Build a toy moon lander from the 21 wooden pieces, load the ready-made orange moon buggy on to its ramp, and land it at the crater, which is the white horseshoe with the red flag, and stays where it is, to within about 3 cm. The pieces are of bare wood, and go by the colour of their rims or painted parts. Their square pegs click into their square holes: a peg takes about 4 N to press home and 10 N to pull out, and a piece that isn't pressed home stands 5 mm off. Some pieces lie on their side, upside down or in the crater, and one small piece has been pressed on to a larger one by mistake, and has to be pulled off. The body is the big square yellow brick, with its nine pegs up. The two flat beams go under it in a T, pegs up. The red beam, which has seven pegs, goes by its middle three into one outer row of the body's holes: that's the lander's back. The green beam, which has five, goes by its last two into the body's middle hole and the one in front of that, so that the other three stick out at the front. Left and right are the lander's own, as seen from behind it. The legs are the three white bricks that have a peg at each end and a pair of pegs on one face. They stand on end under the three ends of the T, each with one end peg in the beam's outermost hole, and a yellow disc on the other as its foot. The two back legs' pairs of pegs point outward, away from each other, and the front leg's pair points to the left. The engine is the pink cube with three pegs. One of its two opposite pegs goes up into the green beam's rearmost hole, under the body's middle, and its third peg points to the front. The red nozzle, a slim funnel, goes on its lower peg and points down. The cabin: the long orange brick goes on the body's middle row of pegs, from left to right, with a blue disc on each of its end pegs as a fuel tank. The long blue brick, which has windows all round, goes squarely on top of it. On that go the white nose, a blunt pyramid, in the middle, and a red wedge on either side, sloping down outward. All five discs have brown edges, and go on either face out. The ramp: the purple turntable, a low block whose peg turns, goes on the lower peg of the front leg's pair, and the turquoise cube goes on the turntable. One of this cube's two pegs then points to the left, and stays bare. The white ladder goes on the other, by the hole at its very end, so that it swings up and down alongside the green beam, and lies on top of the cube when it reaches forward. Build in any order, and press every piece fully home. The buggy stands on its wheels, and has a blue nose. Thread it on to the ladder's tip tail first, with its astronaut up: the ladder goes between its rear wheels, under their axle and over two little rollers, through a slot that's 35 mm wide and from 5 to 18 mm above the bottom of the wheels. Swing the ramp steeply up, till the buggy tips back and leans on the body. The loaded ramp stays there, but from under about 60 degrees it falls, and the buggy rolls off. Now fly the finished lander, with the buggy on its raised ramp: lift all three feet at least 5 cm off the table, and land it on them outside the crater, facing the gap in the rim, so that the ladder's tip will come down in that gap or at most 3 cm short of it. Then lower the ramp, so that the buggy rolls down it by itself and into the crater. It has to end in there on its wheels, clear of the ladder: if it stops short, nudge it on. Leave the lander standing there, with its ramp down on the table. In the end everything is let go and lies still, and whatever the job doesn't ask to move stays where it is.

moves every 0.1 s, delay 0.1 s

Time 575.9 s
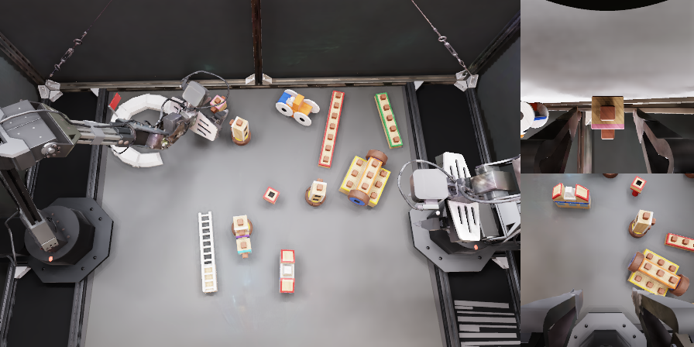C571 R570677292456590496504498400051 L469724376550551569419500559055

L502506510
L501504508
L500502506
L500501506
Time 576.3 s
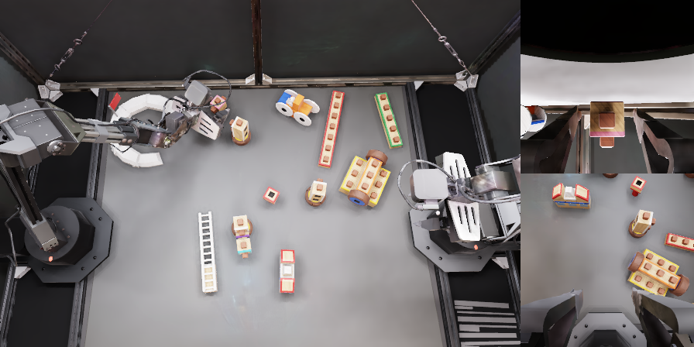C571 R570677292456590496504498400051 L469725377550552569419499559055

L500503505
L500502506
L500502506
L499502506
L499502506
L500501506
L501501506
L500501506
L500501506
L499501506
L500502506
L500501506
L500502506
L500502505
L501501505
L499502505
L500501505
L498501505
L499502504
L499501504
L499501504
L499502503
L500502503
L499501504
L500501504
L500502502
L499501504
L499502503
L499502503500499500460
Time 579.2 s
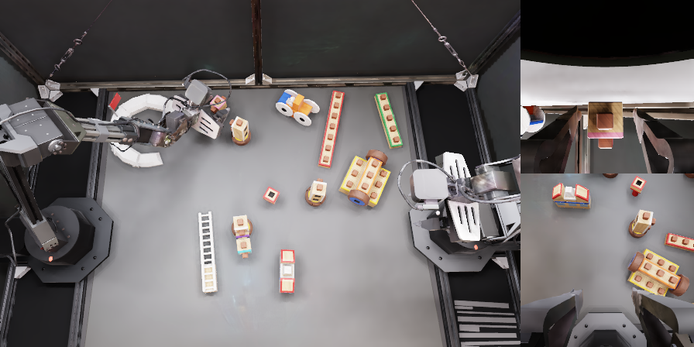C571 R570677292456590496504498400051 L469725378550551570419499559055

L500501503500499500460
L500501503500500500460
L500502502500500501470
L500501503500500500470
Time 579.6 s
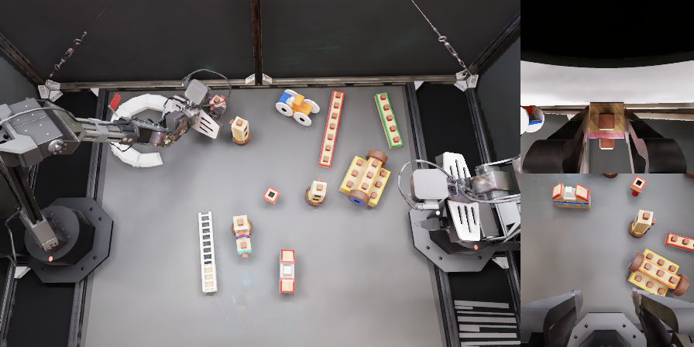C571 R570677292456590496504498400051 L469726378550551570419499558031

L500500503500500500470
L500501503
L500501502
L499502503
L500501503
L500502503
L500501503
L500500503
L499501503
L500501503
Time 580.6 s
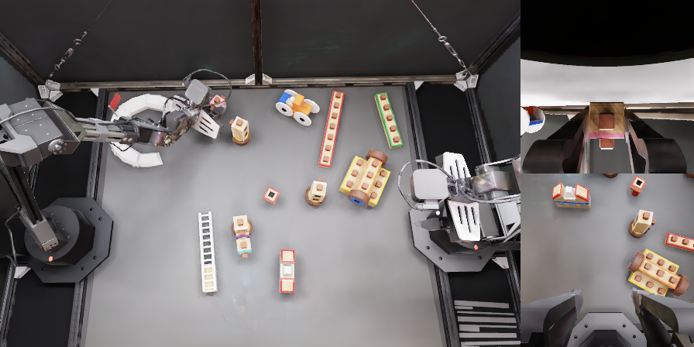C571 R570677292456590496504498400051 L469726378550552570419499559031

L501501502
L500501503
L499502502
L499502502
L499501503
L499503502
L499501503
L499502502
L499502502
L499501503
L499502502
L499502502
L499501502
L499502502
L499501502
L504488502500499498490
L508476501499500497490
L516470498495499492490
L522466497493498487490
L528468493490497485490
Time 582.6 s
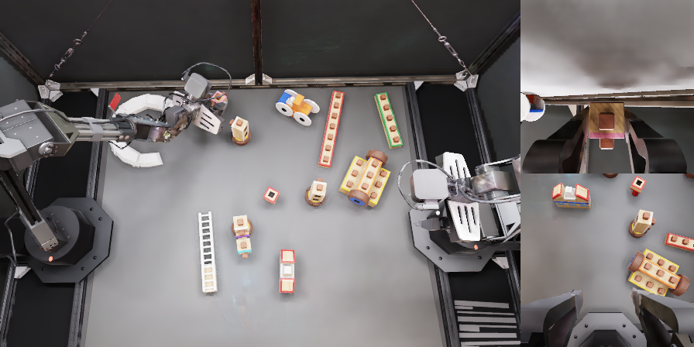C571 R570677292456590496504498400051 L471720378551552568418506557031

L530467492488497484490
L531465490487497484490
L531463489487497484490
L530462486487497484490
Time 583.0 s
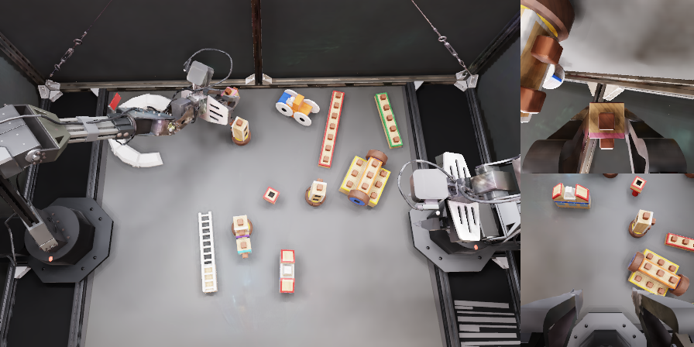C571 R570677292456590496504498400051 L480711376557552563418530550031

L530459486487497483490
L529459484486498484490
L528457484485498484490
L526457482485499485490
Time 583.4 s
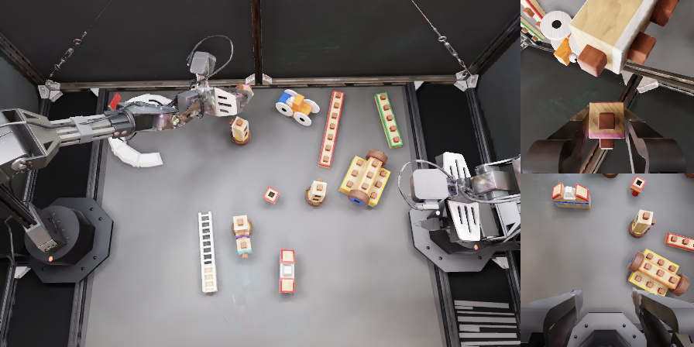C571 R570677292456590496504498400051 L489700372564551557424553538031

L525456481485499486490
L524456480486499487490
L524454478485499486490
L521453477484499486490
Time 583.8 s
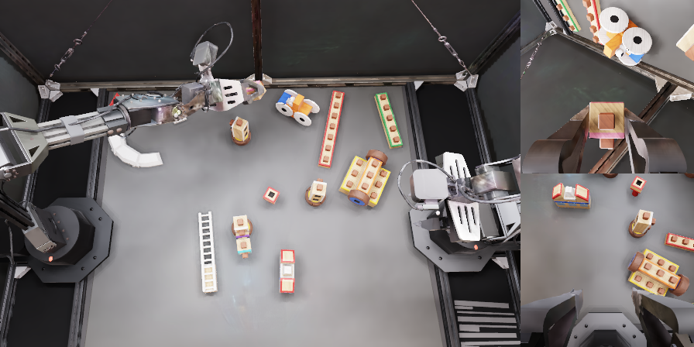C571 R570677292456590496504498400051 L496688366571550549434571523031

L520454476483499487490
L518460474482499489490
L517465474482499490490
L515481473483500495490
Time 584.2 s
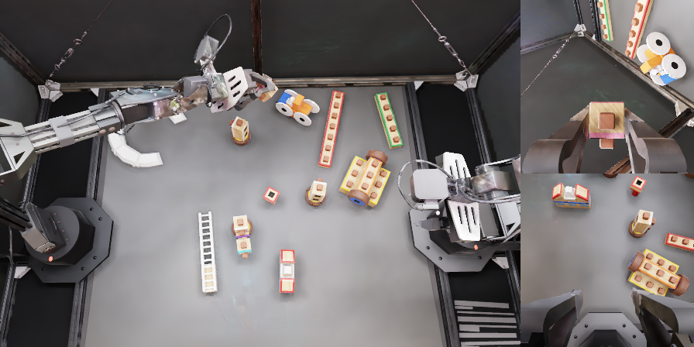C571 R570677292456590496504498400051 L502676359577549540446584502031

L514494474482500497490
L512505474481500500490
L510510475480499501490
L509516475480498503490
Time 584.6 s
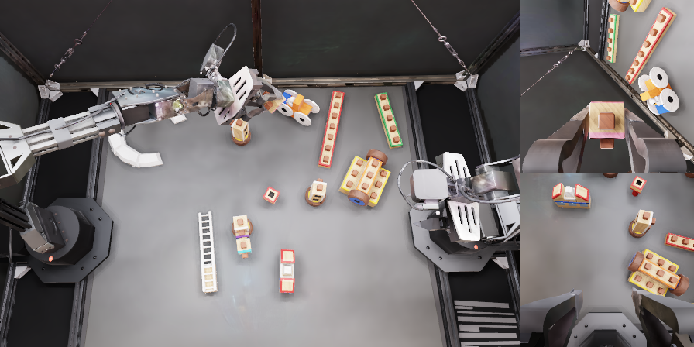C571 R570677292456590496504498400051 L506675351579553531449585485031

L508519473480498504490
L507520474480498505490
L507521473480498506490
L505520473480497506490
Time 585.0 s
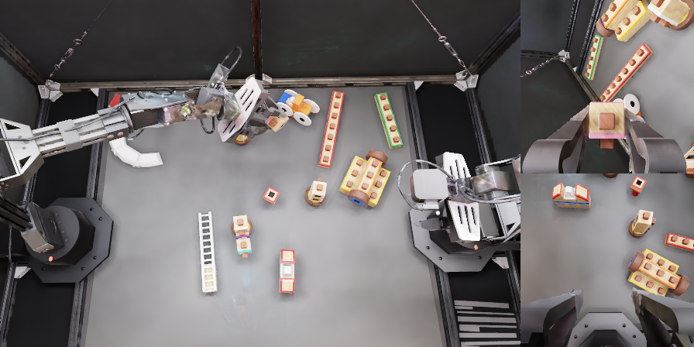C571 R570677292456590496504498400051 L508683342575564517447574459031

L505520472481496507490
L503520472481496508490
L502519473481496508490
L501519473482496508490
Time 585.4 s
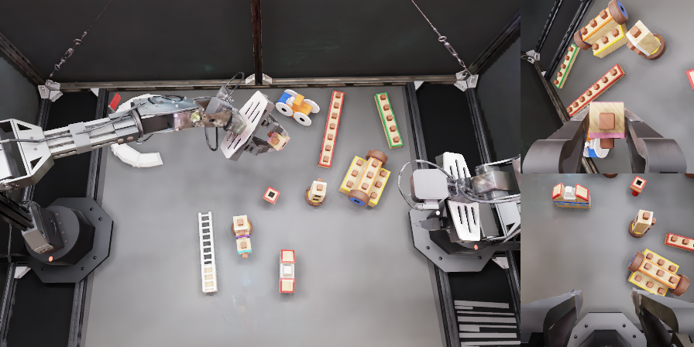C571 R570677292456590496504498400051 L508690333569573505444557439031

L500518473482495509490
L499517472482494510490
L498517471482494510490
L497517472483494511490
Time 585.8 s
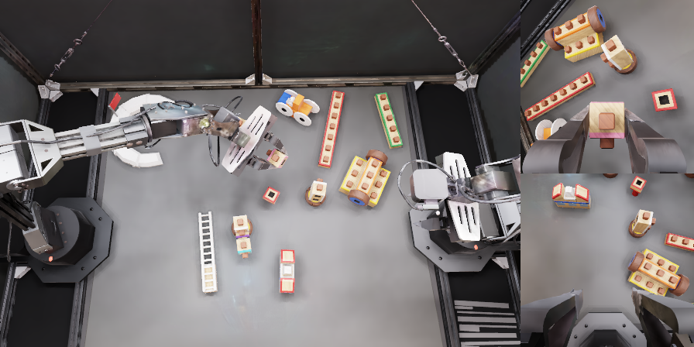C571 R570677292456590496504498400051 L507697324561579492445535424031

L497516473483494511490
L495516473484493512490
L495515474485494512490
L497509482490496508490
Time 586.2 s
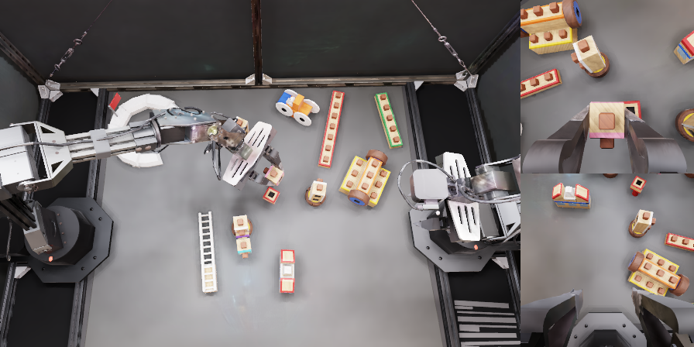C571 R570677292456590496504498400051 L505702315551584481449511415031

L498511487494498506490
L499511492497498503490
L499513494497499503490
L498512494497499503490
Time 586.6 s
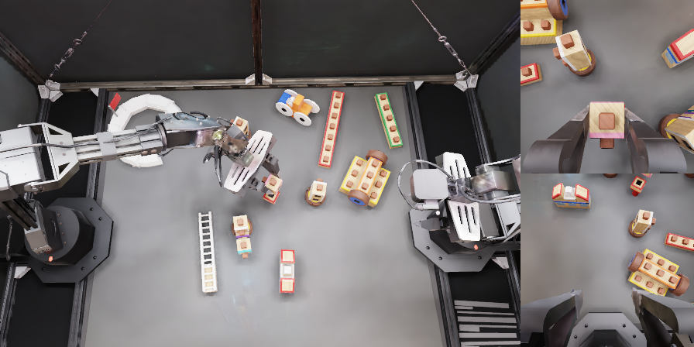C571 R570677292456590496504498400051 L505706312547585477452503413031

L497513493497499503490
L496513494497499503490
L496513493497499503490
L497513493497499503490
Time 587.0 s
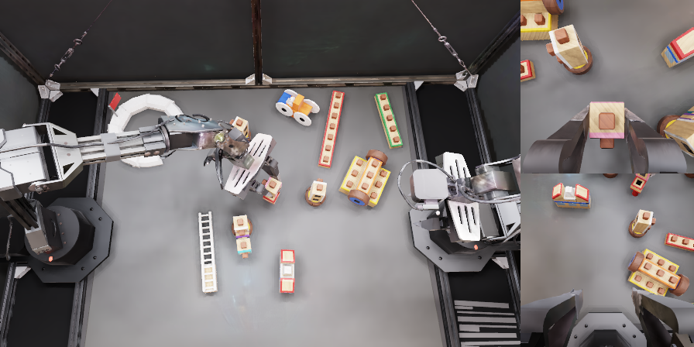C571 R570677292456590496504498400051 L504708311546586475452500412031

L497510494498499502490
L498508494
L498506495
L498504495
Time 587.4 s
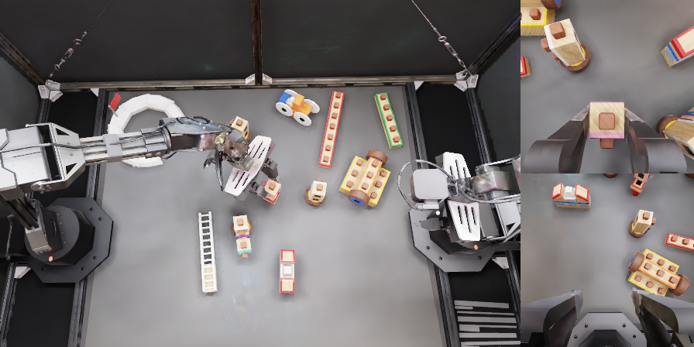C571 R570677292456590496504498400051 L504710310545586475453499412031

L498505496
L498504495
L498504495
L498504495
L499502496
L498504496
L498503496
L498503495
L499503496
L499504496
L499503496
L498504495
L498504496
L499504495
L498504496
L498503497
L499503496
L499503495
L498503496
L499503496
L498503495
L498503496
L499504496
L498503496
L498504495
L498503496
L498504496
L499503496
L499505495
L499507495500501501490
L498509495
L498510494
L498508495
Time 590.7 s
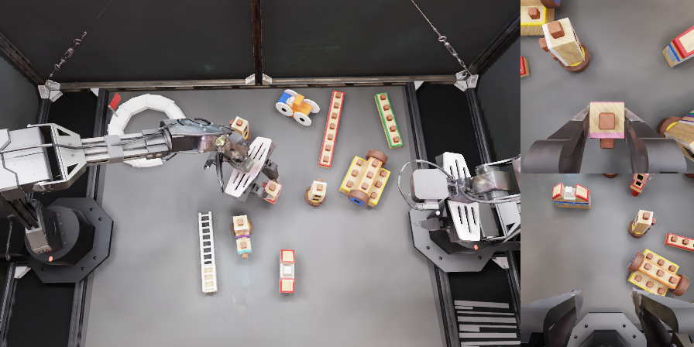C571 R570677292456590496504498400051 L504711310545586475453499411031

L497508496
L497505495
L497505495
L498504496
L498504496
L498504496
L498503496
L498504495
L498504495
L499503496
L499503497
L498503496
L499503497
L499502497
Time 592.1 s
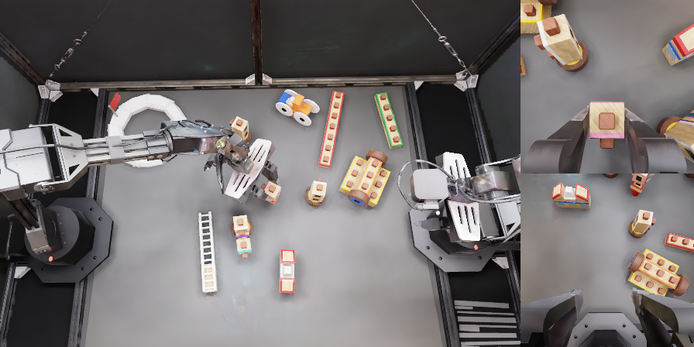C571 R570677292456590496504498400051 L504713309545586475453499412031

L498503497
L499502497
L498504496
L498503498
L499503497
L498503497
L498503497
L498503496
L498503499500500500490
L498502501
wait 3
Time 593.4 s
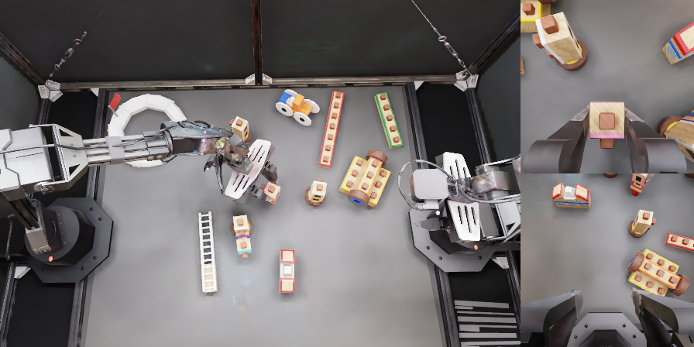C571 R570677292456590496504498400051 L504713309545586475453499412031

L499501499
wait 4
L499501500500499500490
hold
L500503501
L500505500
L500504500
L500507500
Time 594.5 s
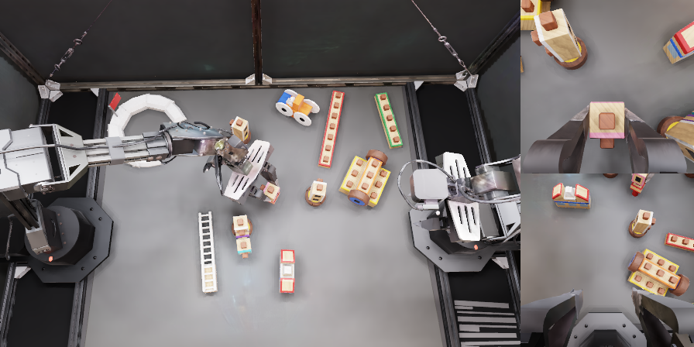C571 R570677292456590496504498400051 L503714309545586476454499411031

L499509501
L500507501
L499505500
L498504500
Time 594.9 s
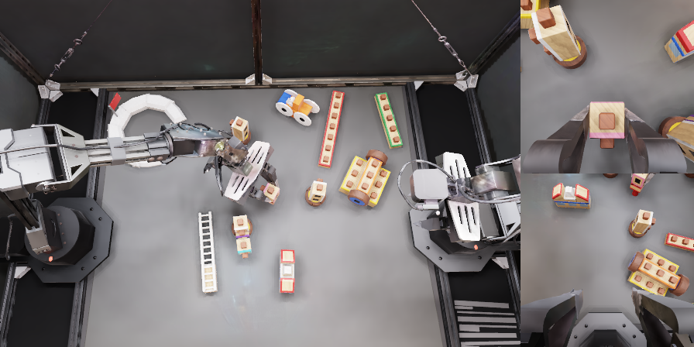C571 R570677292456590496504498400051 L503715309546586476454499411031

L498504500
L499503501
hold
L500503500
L499503499
L499504501
L500503501
L499503500
L499503501
L499503500
L499504500
L499503500
L498505500
L498506500
L498507500
L498509499
L496511501
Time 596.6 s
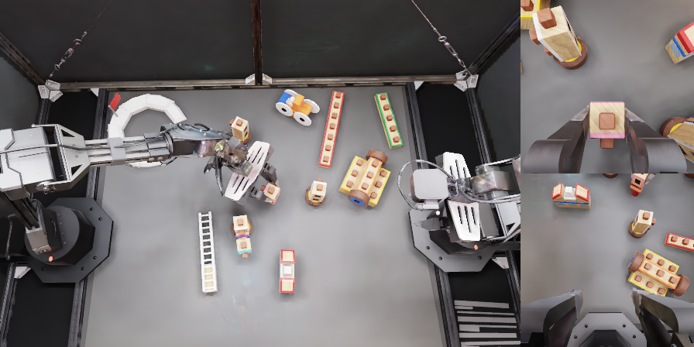C571 R570677292456590496504498400051 L504716309546585476454500411031

L493513500501501503490
L493512501501501504490
L492513500501502505490
L492514500501502505490
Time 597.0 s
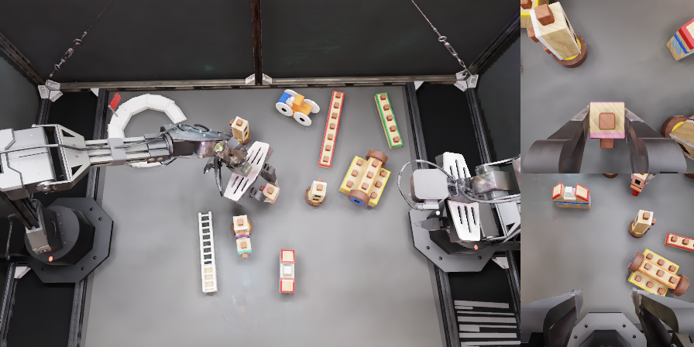C571 R570677292456590496504498400051 L503717310546586477453501412031

L491514501501501504490
L492513501501501504490
L492514501500501504490
L492513501500501504490
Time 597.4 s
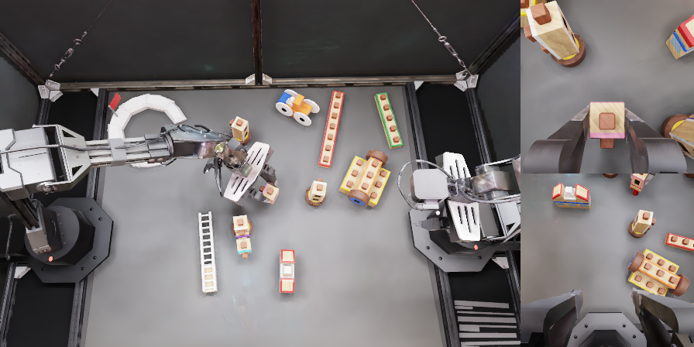C571 R570677292456590496504498400051 L503717310545586477452501412031

L492513501500501504490
L492513501500500504490
L493513500500501504490
L492513501500501504490
L493512502500500504490
L492513501500501504490
L493513501500501504490
L492513501500501504490
L493513501500501504490
L492513501500501504490
L493512500500501504490
L493513501500501504490
L492513501500501504490
L492512501500500504490
L492513502500500504490
L493513500500501504490
L493512502500501504490
L492513501500501504490
L493513501500501504490
L492513501500500504490
R491500507503496498500 L492513501500501504490
R482498515507491497500 L493513500500501504490
R475499523510488495500 L493512502500501504522
R472500527510487494500 L493512501500500504522
R472502530510486494500 L493512501500500504518
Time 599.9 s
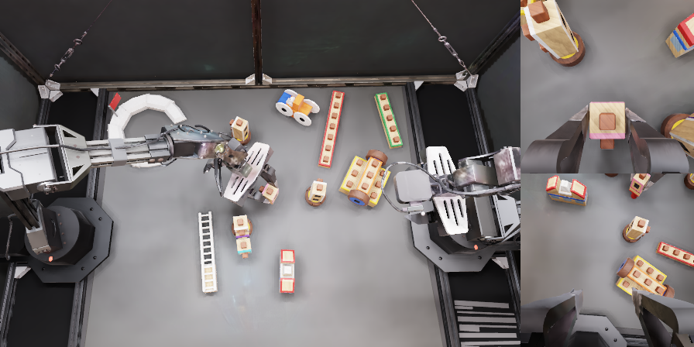C571 R564678298461592499517506402051 L502718309544587477452501412041

R473503533509486494500 L497506502
R474505534508485494500 L498489504500499499500
R476507535507485494500 L497474506500498497500
R483504525505491496500 L497473507500498496500
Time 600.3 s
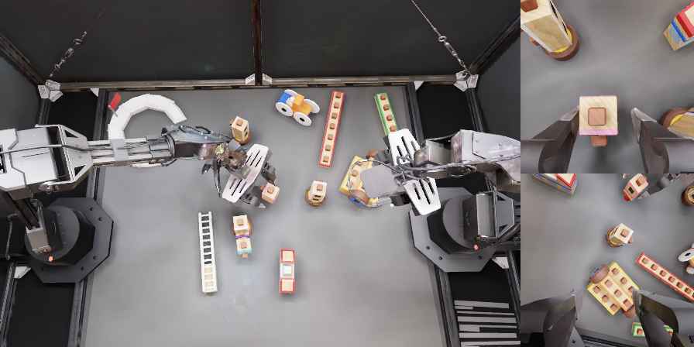C571 R555681309470595503538515409051 L501718309543587476451500413051

R485505525504491497500 L493473505501500497500
R484505529505488496500 L488472505502502498500
R487505527503491497500 L489476504502503499500
R488507529503491497500 L490478500504506498500
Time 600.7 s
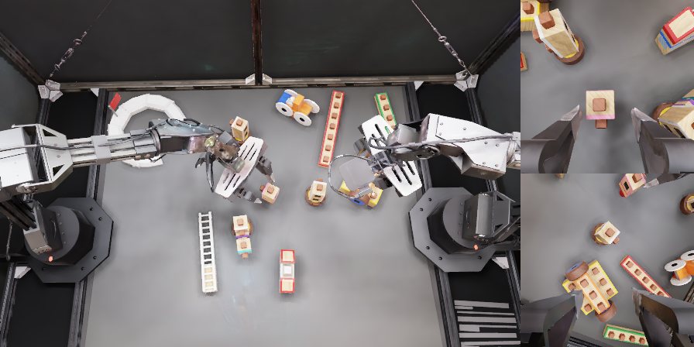C571 R550684318476597505552517416051 L499709310545586477450503413051

R486508532503488496500 L489478495505509497500
R489508529503490496500 L490480493505508497500
R490508531502490497500 L491480491506510497500
R491511533502488497500 L490482488507512497500
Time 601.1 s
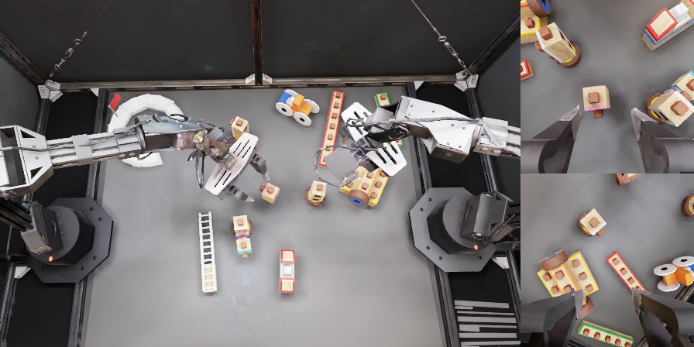C571 R545689328482598505564516425051 L495702309545586477443509419051

R492509534502490497500 L491482488507512497500
R495511534502490497500 L490483488506512497500
R496513534501489497500 L489484489507512497500
R496512533501489497500 L490485490507511497500
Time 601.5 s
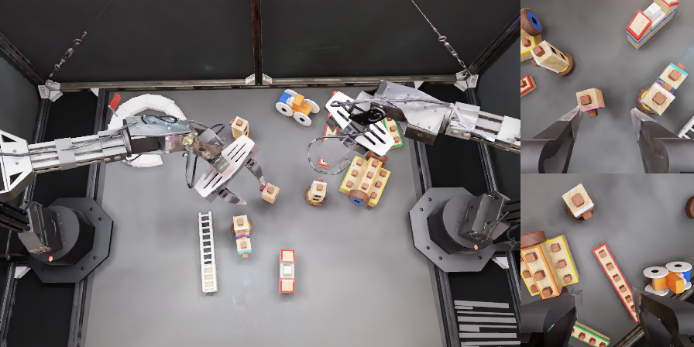C571 R543695339488599505576512436051 L492697306545586478432517429051

R498513534501489498500 L490485489507512497500
R499515534501488497500 L488486488507513497500
R501515535500490498500 L488487489507512498500
R503516534500490498500 L488486489507512497500
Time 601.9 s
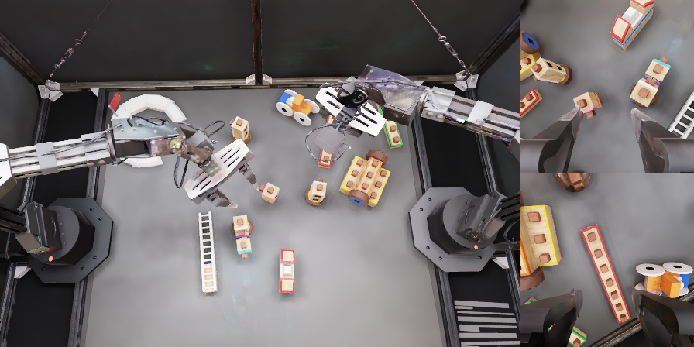C571 R542702350493600503585507449051 L489691302545587478423525441051

R504516534500489498500 L488487490508512497500
R504516532500489498500 L488487490508512497500
R506516533499489499500 L488487490508512497500
R508518532499489499500 L487489490508513498500
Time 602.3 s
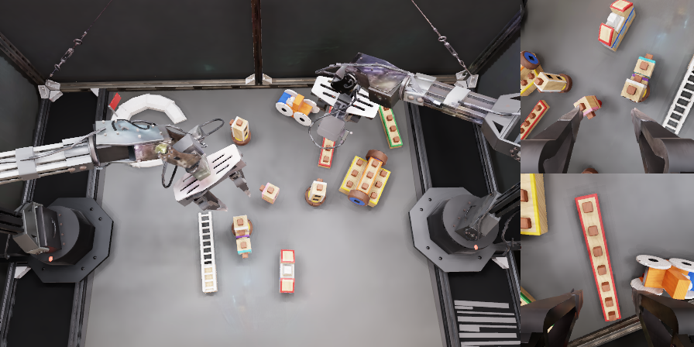C571 R543710360498600501592503460051 L485687299545587479418532453051

R509518531499490499500 L487489490507512498500
R509523525499491499500 L485489490508513497500
R508526520499493499500 L484487490509514497500
R506520513500495500500 L487491492507512498500
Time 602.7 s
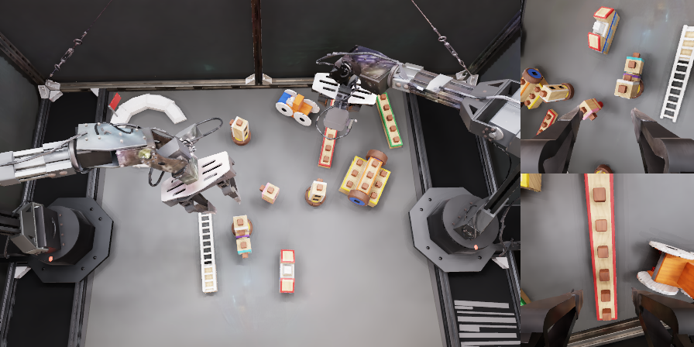C571 R546720370501600498596498473051 L481682296545587480413538469051

R503507508 L486490491508513497500
R500497504 L483489491510515496500
R501495501 L479489490511517497500
R501493502 L479489490512517497500
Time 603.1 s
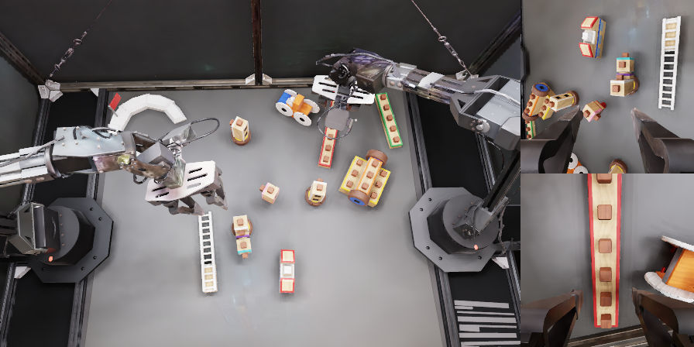C571 R547726373503600497597497477051 L474677292546587482411545491051

R500492502 L478490492512517497500
R501492502 L478490491512518497500
R501493501 L478492492512518497500
R500492502 L479494493512518498500
